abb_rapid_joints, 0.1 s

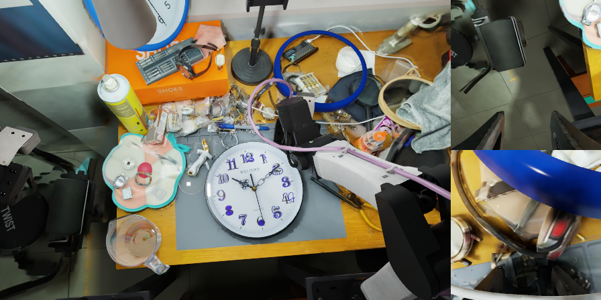R joints 19 111 54 -2 17 25, 410 -196 16, 55 -12 -82, -19 -98 2, 36. L joints 18 93 85 -82 0 39, 269 376 188, -1 0 -100, -34 -94 0, 35. Camera 146 -1 760, 27 -2 -96, -8 -100 0
T_ROB_R: MoveAbsJ [19.0,110.6,53.6,-2.5,17.1,24.9], vmax, fine, tool0;
T_ROB_R: g_MoveTo 35.9;
T_ROB_L: MoveAbsJ [18.4,93.2,84.6,-81.9,-0.3,38.5], vmax, fine, tool0;
T_ROB_L: g_MoveTo 34.9;

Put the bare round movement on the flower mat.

T_ROB_R: MoveAbsJ [19.0,111.9,54.5,-1.9,16.0,24.8], vmax, fine, tool0;
T_ROB_R: g_MoveTo 36.2;
